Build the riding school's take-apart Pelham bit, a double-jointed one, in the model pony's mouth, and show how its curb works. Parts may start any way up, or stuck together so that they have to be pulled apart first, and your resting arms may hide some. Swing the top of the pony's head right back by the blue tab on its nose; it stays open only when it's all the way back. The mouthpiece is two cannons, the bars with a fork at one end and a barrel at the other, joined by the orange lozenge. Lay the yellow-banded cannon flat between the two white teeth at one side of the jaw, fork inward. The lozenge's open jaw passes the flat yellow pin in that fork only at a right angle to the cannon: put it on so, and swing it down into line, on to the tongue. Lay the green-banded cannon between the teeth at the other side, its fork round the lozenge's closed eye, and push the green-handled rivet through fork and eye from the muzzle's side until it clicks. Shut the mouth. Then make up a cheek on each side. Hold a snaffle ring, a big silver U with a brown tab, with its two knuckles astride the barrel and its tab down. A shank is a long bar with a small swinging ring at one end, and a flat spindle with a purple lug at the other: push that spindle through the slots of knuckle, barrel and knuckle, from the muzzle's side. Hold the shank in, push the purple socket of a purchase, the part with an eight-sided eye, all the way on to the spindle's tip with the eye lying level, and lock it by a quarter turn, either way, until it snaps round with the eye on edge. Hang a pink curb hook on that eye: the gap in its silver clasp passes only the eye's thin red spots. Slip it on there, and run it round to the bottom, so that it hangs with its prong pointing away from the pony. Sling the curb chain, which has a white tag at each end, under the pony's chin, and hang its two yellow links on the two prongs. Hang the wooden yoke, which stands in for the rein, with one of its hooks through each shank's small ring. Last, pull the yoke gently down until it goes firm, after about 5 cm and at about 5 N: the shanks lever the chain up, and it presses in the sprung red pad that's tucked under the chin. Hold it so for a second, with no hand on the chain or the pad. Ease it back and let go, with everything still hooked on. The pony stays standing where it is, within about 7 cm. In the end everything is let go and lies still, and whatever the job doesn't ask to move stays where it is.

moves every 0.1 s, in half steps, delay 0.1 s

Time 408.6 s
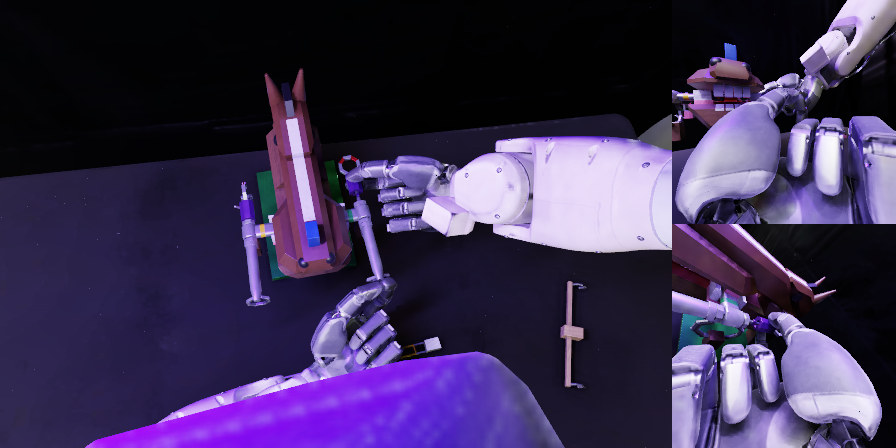C564 R508662344400502509497400496016e584578284 L516663309533423554585549518000e425639239

R503500495
R503502495
R501502494
R501500494
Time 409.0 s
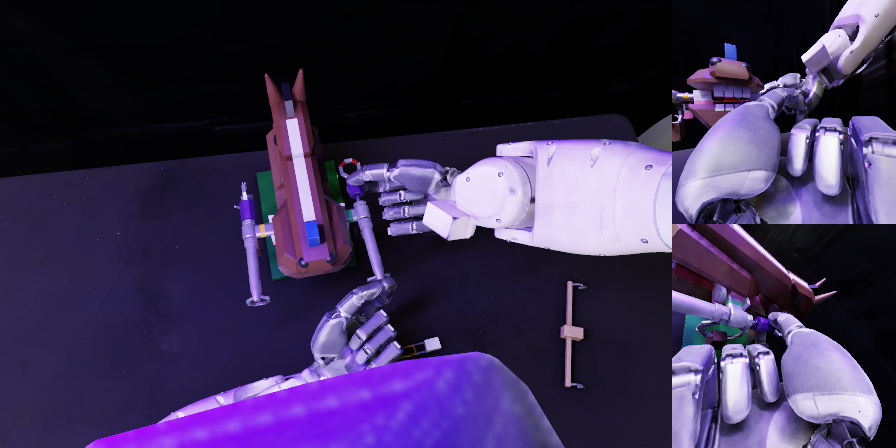C564 R508662342400502509497400496016e584578284 L516663309533423554585549518000e425639239

R504500493
R503500495
R503500495
R504500493
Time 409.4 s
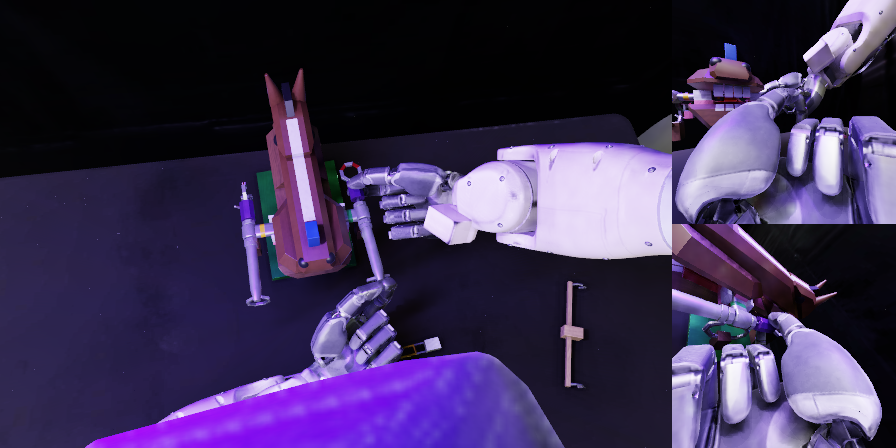C564 R508662341400502509497400496016e585577283 L516663309533423554585549518000e425639239

R501500494
R501502494
R504502493
R504500493
